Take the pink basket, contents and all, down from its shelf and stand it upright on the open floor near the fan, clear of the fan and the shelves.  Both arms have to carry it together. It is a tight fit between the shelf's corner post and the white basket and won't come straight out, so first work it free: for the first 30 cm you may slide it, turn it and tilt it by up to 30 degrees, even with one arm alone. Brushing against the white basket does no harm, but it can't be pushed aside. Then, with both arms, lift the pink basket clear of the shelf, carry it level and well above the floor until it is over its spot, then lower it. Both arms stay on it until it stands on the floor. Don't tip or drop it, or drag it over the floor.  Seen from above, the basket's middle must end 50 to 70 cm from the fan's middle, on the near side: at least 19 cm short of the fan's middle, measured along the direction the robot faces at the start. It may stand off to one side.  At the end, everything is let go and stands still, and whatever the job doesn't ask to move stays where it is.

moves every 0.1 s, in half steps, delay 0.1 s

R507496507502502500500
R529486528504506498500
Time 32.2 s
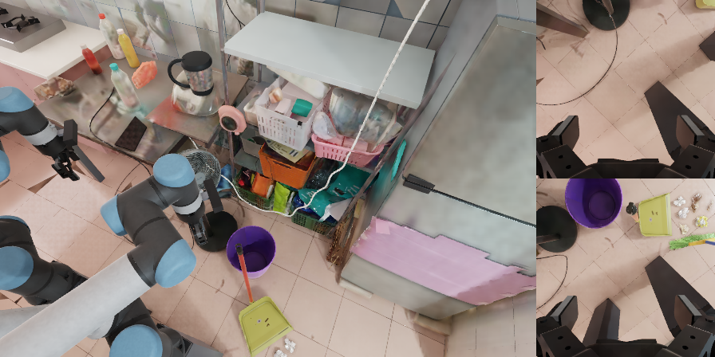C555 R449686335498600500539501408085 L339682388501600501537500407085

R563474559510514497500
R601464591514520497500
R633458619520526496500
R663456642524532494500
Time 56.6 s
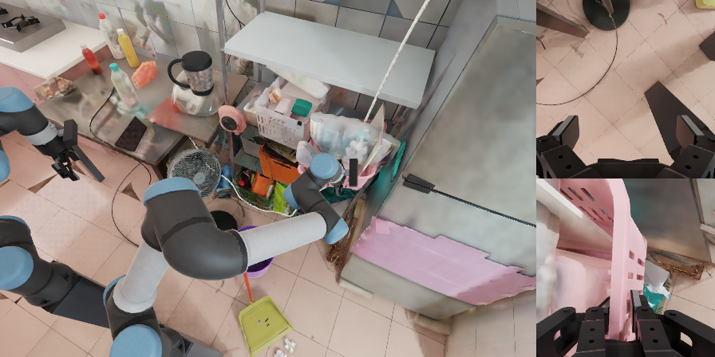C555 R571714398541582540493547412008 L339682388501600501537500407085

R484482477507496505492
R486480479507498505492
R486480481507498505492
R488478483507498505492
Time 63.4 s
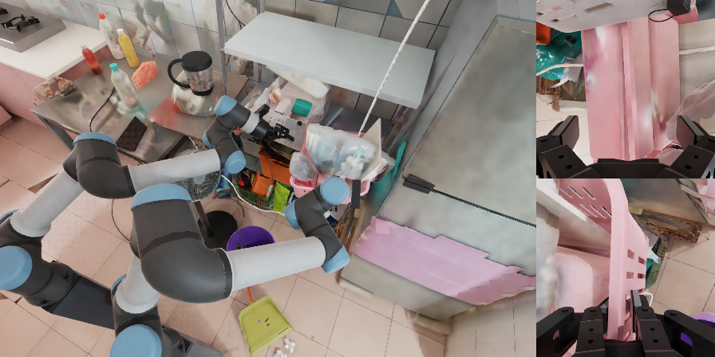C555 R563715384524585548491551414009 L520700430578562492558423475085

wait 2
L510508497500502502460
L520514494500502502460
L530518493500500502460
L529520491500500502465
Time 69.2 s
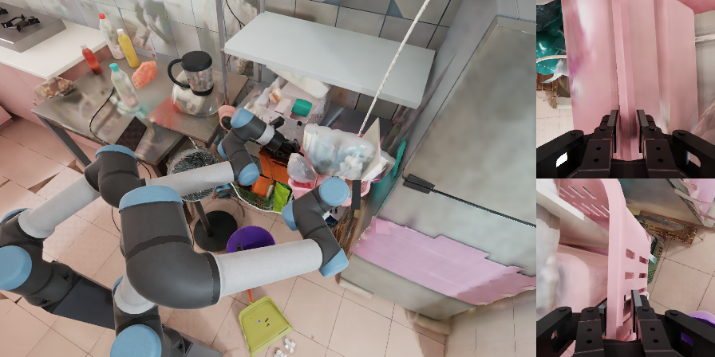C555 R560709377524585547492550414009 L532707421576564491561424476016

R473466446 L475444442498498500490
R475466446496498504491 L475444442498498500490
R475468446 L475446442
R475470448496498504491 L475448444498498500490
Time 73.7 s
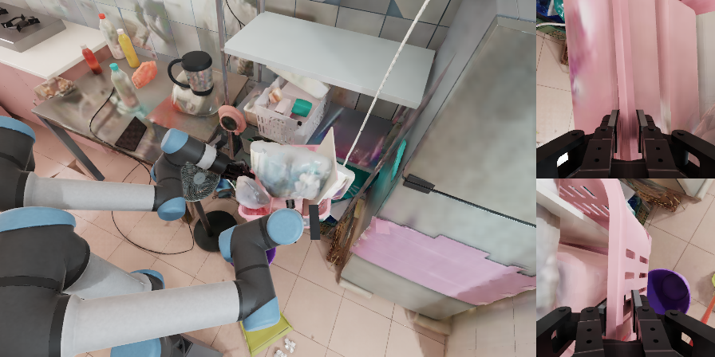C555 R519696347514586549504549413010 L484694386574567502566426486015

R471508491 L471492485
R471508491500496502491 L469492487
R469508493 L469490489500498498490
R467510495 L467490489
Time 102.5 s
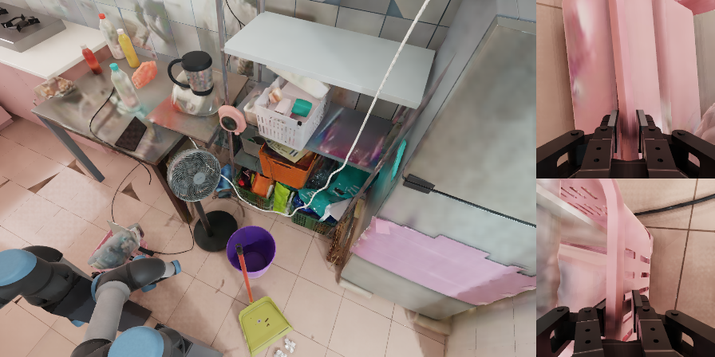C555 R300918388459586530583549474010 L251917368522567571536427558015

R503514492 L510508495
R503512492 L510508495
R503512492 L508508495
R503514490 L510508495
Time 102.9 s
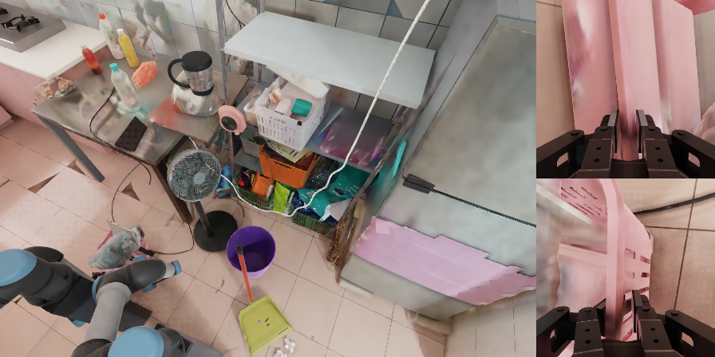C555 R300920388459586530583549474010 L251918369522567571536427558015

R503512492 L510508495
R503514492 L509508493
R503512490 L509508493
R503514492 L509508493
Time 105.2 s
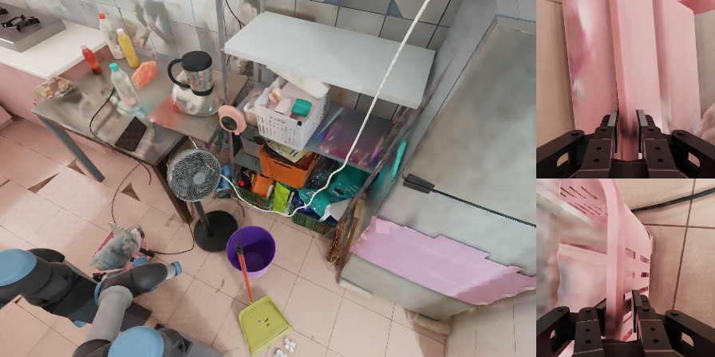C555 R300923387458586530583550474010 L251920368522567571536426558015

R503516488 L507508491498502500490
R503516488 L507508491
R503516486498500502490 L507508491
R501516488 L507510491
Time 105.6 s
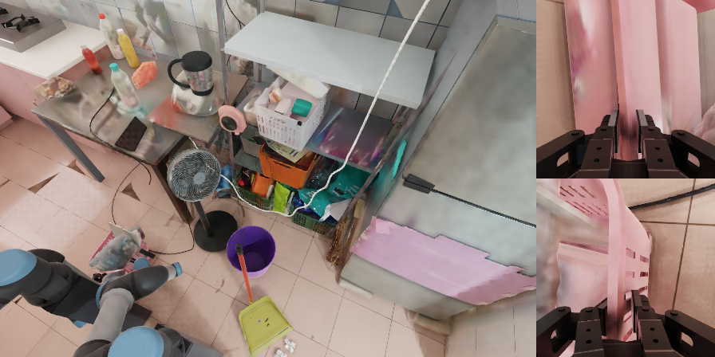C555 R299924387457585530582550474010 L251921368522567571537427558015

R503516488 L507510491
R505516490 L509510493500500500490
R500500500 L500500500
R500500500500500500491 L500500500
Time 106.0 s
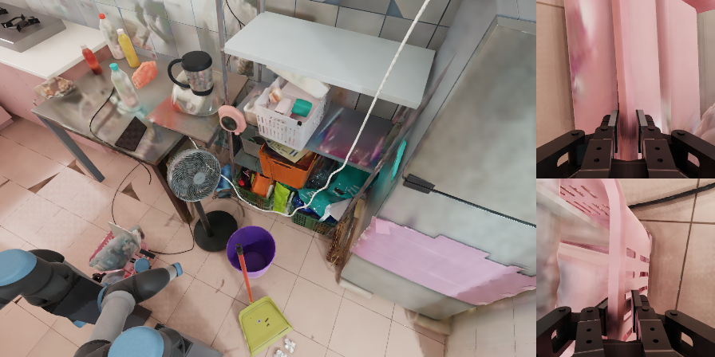C555 R299925387456585530582551474010 L250922368521566572538427557016

L500494498498500498484
R504506496 L502500496498500498485
R505506493 L504500496500500500485
R505506493 L504502498
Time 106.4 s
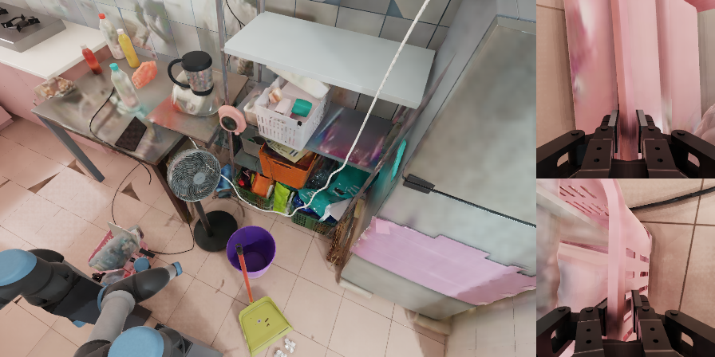C555 R298924388456584530582552475010 L249921368522567571537427557015

R506506495 L504502498
R506506495 L504502498
R506506495 L504500496
R505506493 L504500496
R505506493 L504502496
R506506495 L504502498
R506506495 L504502498
R506506495 L504500496
R505506493 L504500496
R505506493 L504500496
R506506495 L504502498
R506506495 L504502498
R506506495 L504502498
R506506495 L504500498
R505506493 L504500498
R506506495 L504502498
R506506495 L504502498
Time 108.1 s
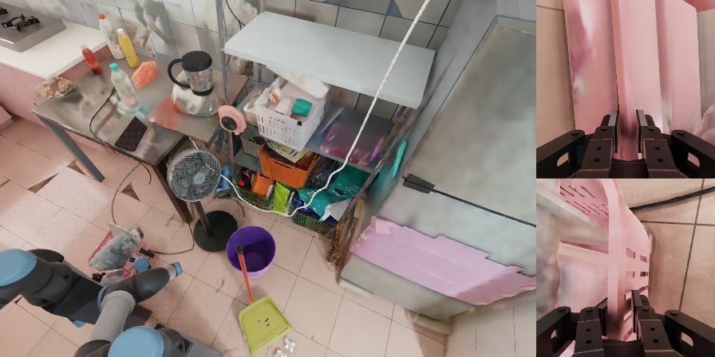C555 R298924387456585530582552475010 L249921368521567571538427557015

R504506498498500498490 L504504498498500498490
R504508498 L504504498
R504508498496500496490 L502504500496500496490
R504506500
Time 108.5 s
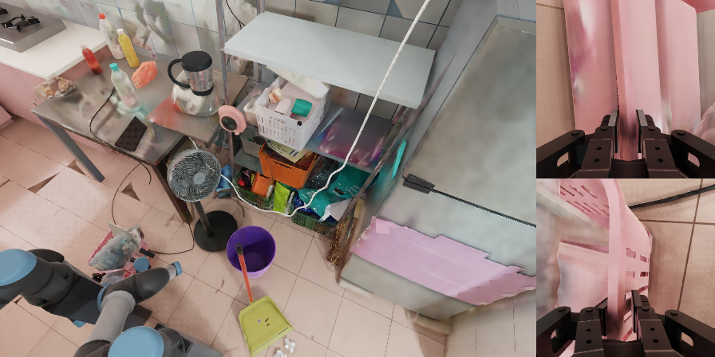C555 R298924388456585529582551474010 L249921368522567571537427558015

R504506498 L502502502
R500500500 L500500500
R500500500
hold
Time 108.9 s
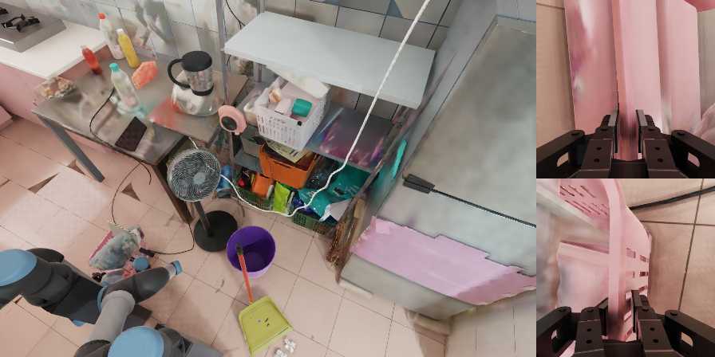C555 R298924388457586528583550474009 L249921369522568570536427558015

hold
R502502498
R502502498
R502504498
R502504498
R502506498 L502502498
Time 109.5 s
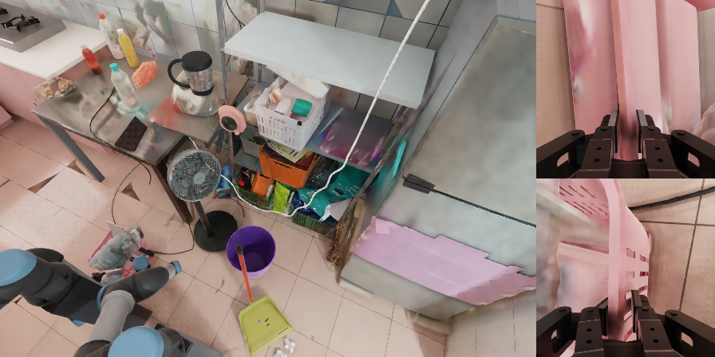C555 R297924389457586528583550474010 L249921369522568570536427558015

R504506496 L502504498
R504508496 L502504498
R506508495 L504504498
R504508496 L504504498
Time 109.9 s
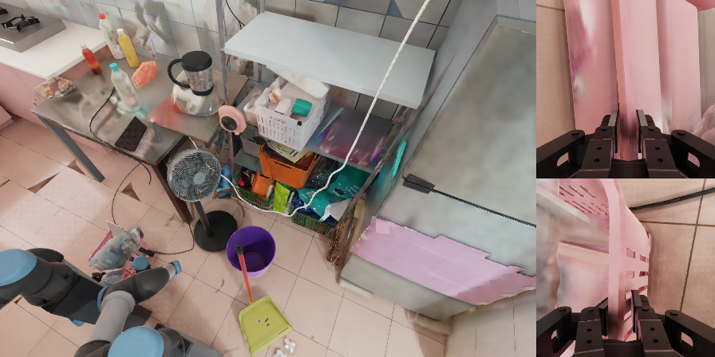C555 R297924389457586528583550474010 L249921369522567570537427558015

R505508493 L504504496
R505508493 L506506495
R505510493 L506506495
R505510493 L506506495
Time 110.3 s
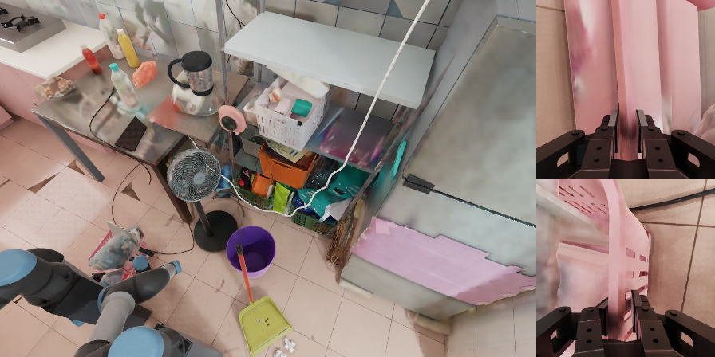C555 R297924389457586529583550474010 L249922369522567571537427558015

R500500500 L500500500
R500500500
hold
R502504498 L504504496
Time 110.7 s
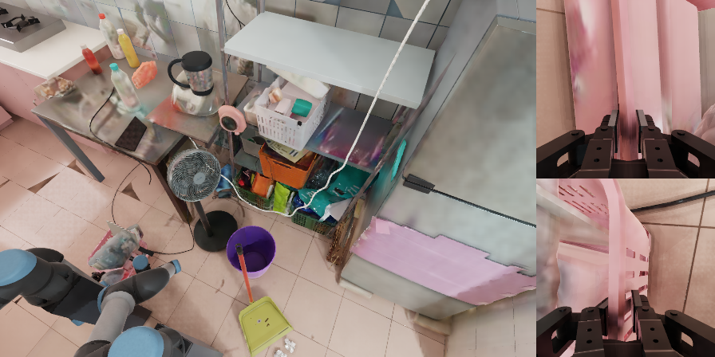C555 R297924390457586528583550474010 L248921370522567570537427558015

R504504496 L504502496
R504504496 L504502496
R506506495 L506504495
R506506497 L506504495
R508506495 L508504495
R508508495 L510504495
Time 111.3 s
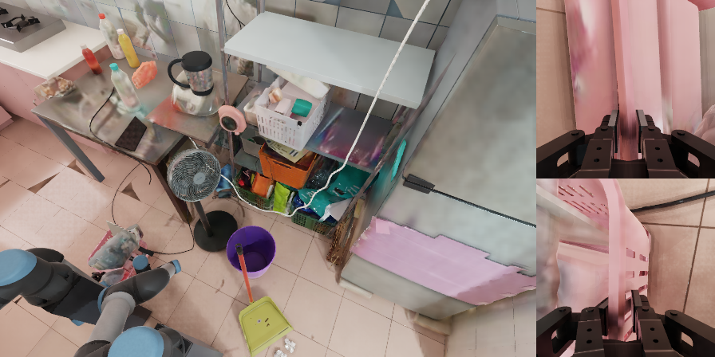C555 R297924389457586528583550474010 L248921370522567570537427558015

R508508495 L508506495
R506508497 L508506495
R506508495 L507506493
R500500500 L500500500500500500490
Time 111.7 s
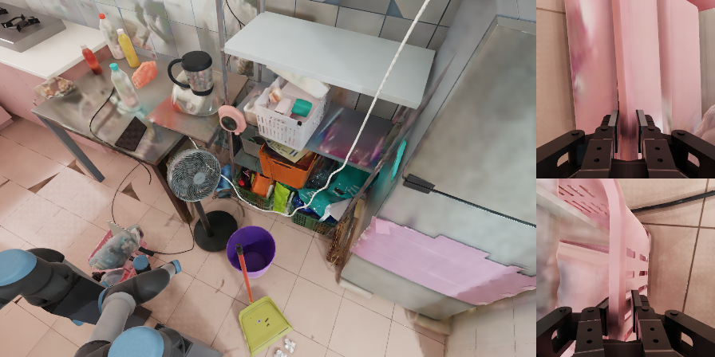C555 R297924390457586528583550474009 L248921370522567571537427558015

R500500500 L500500500
R502500500 L496488498
R506504499 L500482496
R506504497 L500484496
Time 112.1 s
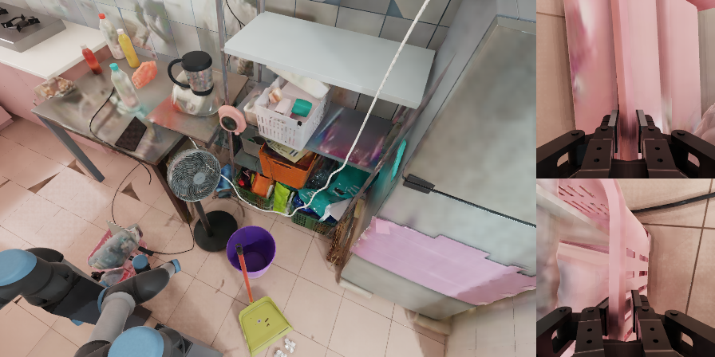C555 R296924390457586528583550474009 L248920370522567571537427558015

R506504499 L500490500
R508506497
R508506497
R508506497
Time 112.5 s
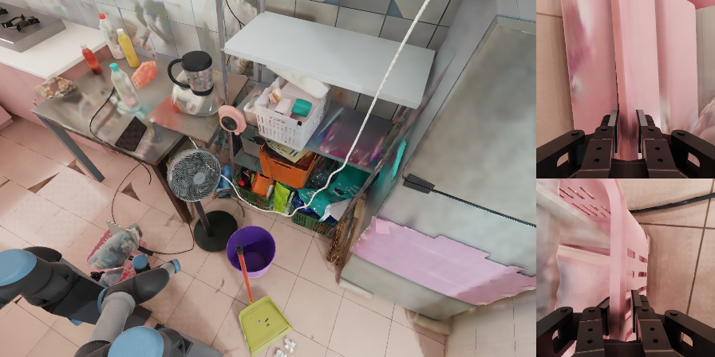C555 R296923390457586528583550474009 L248919370522567570537427558015

R508506497
R508506497 L500500500
R508508497 L500502500
R508508497 L500504500
R508508497 L500506500
R508508495 L500506498
R508508495 L502506498
R508510495 L502508498
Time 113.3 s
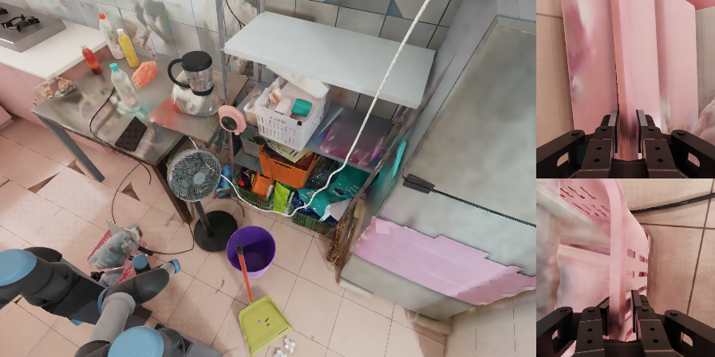C555 R296924390457586528583550474009 L247919370522567571537427558015

R508510497 L502508498
R508510495 L502508496
R508508495 L502508496
R508508495 L502508496
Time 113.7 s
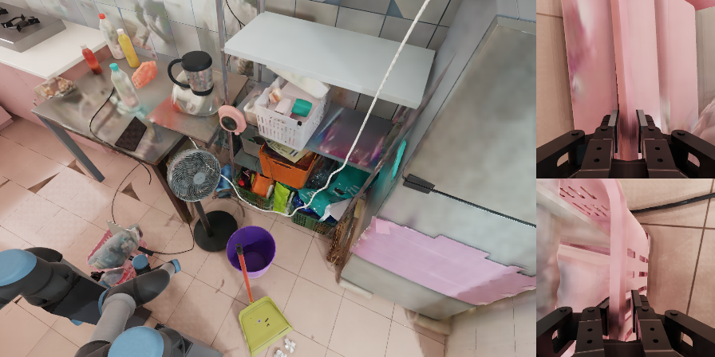C555 R296924390457586528583550474009 L247920370522567571537427558015

R508508497 L502508498
R508506497 L502506496
R508506497 L502506496
R508506497 L502504496
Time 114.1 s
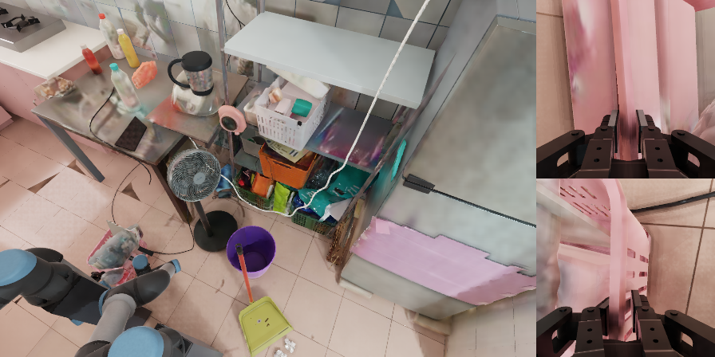C555 R296924390457586528583550474009 L247921370522567571537427558015

R506504499 L502504496
R506506499 L502504496
R506506499 L502504496
R506504499 L502504498
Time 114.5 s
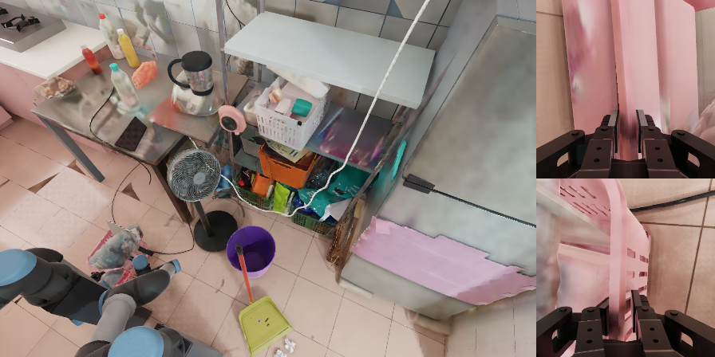C555 R296925390457586528583550474009 L247921370522567571537427558015

R508504497 L502504498
R508504497 L502504498
R506504499 L502502496
R506504499 L502502496
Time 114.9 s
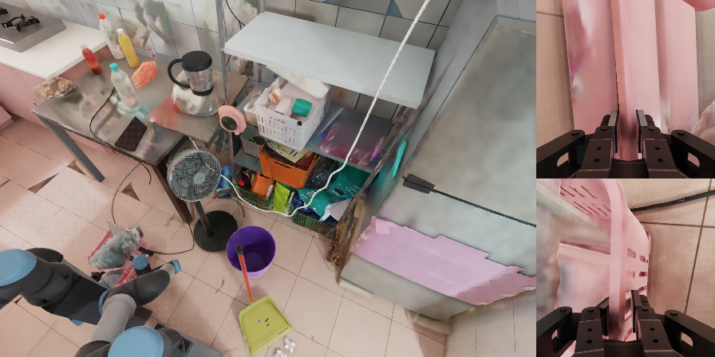C555 R296925390457586528583550474009 L247921370522567571537427558015

R506504499500500500525 L502502498500500500519
R506504499500500500525 L500502498500500500519
R506504499500500500525 L500502498500500500519
R508506497500500500516 L500502498500500500511
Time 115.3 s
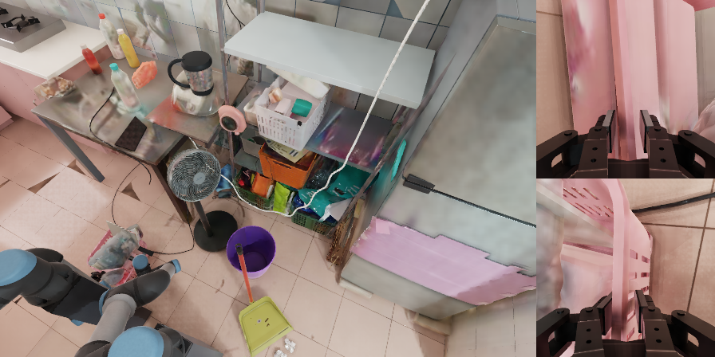C555 R296924390456585529582551475029 L248921370522567571537427558033

R509510493500502498505
R511510493
R513514491
R513514489
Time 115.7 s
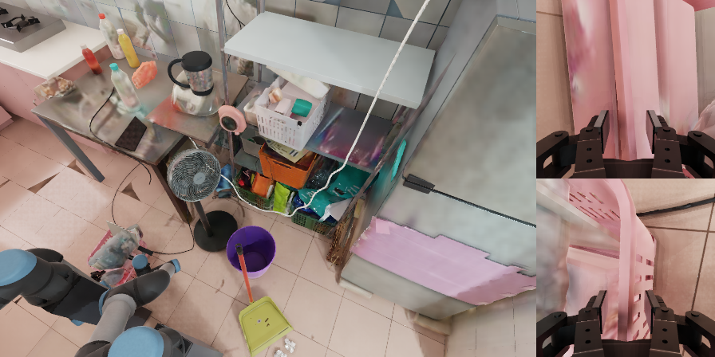C555 R295923391456585530582551475034 L247921370522567571537427557034

R511514489
R513518487
R513516489
R513518487
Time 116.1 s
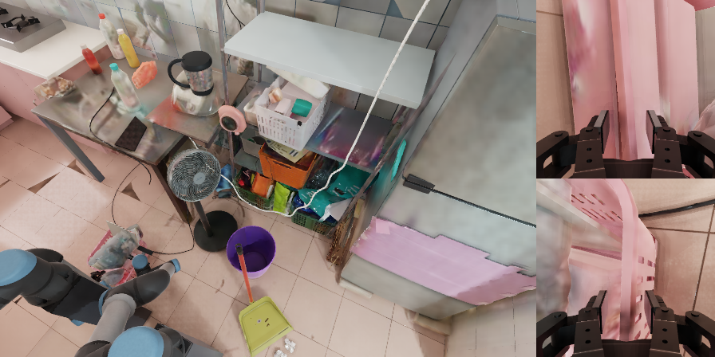C555 R295923392456585530582552475034 L247921370522567571537427558034

R522502478 L497486484
R530482475 L491474471
R547452464 L483448447
R553430465 L476434436
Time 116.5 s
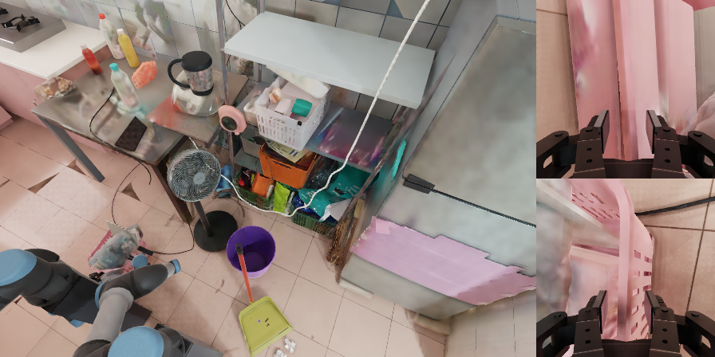C555 R298918389456585530582551475034 L247918365522567571537427558034

R561406460498500498526 L471412424500500500526
R559394463498500498526 L471402424500500502526
R551384467498500498540 L474388438500500502540
R542382472496502498540 L480380454500500502538
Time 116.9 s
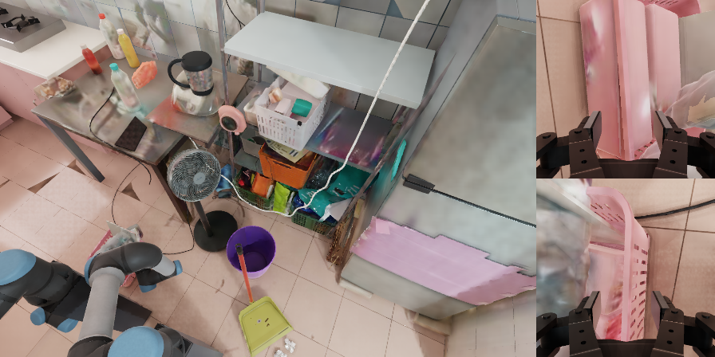C555 R306898383456585529582551476057 L243901351522567571537427558058

R528394481496502498528 L486386475500500500527
R521406486498502498517 L491396485500500500515
R515450491498500498506 L493438495
R513484491 L494470499
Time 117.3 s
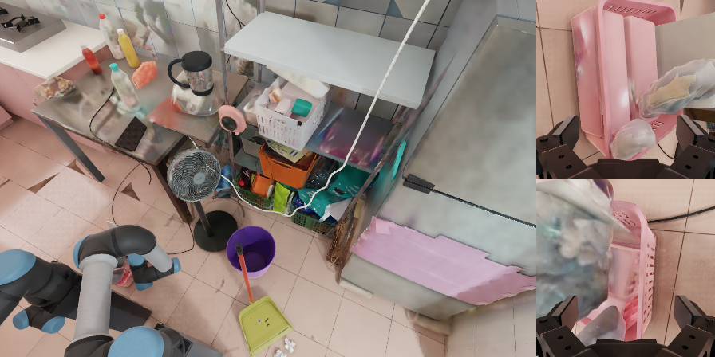C555 R309879382456585529582552475085 L241883347522567570536427558085

R511512491 L494496503
R511512491 L496498502
R511512491 L496498502
R511512491 L496498500
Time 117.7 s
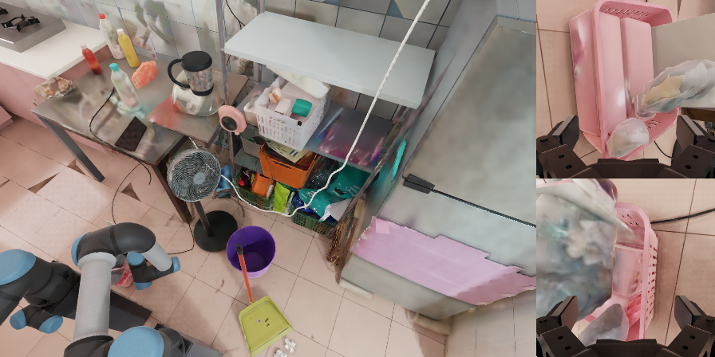C555 R309879382456585529582552475085 L241883347522567570537427558085

R509510491 L496498500
R507508493 L496496502
R505508493 L496496502
R503506494 L496496502
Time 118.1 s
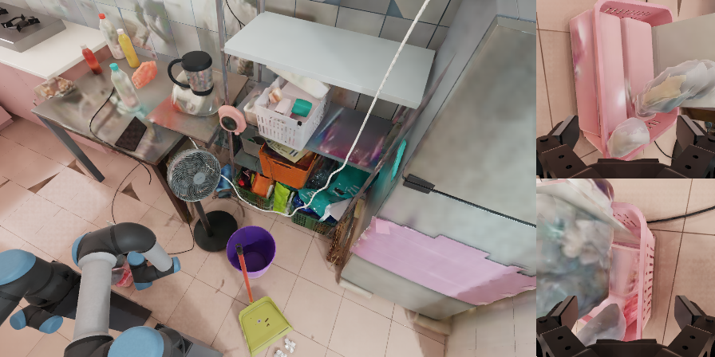C555 R310880381456585529582551475085 L241883347522567570537427558085

R503506494 L496498502
R503506494 L496498502
R504506496 L496498502
R504506496 L498496502
R502504496 L498496502
R502504496 L498498502
R502504496 L496498502
R502504496 L496498500
R502504496
R502504496
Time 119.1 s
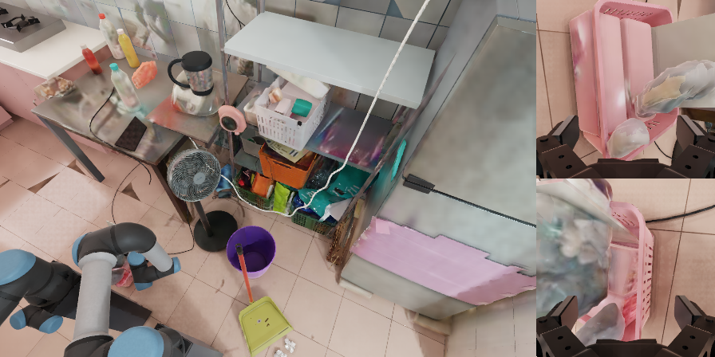C555 R310880381456585528582551475085 L241883347522567570537427558085

R502502498 L498496502
L498496502
L498498502
hold
